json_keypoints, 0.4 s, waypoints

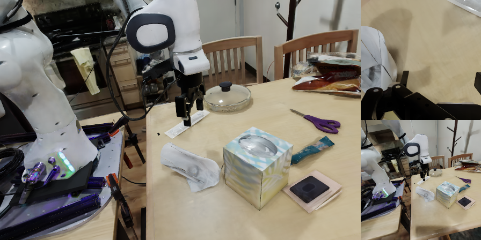R 396 -21 116, -2 -1 -100, 60 80 -2, 88. Camera 316 -590 478, 5 85 -53, 97 -17 -17
{"arm": {"points": [398.2, -20.0, 236.1, 363.3, -64.5, 117.2, 428.7, 21.7, 115.0]}}

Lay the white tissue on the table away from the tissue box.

{"arm": {"points": [362.2, -73.5, 245.9, 324.3, -112.6, 126.0, 399.1, -34.3, 125.8]}}
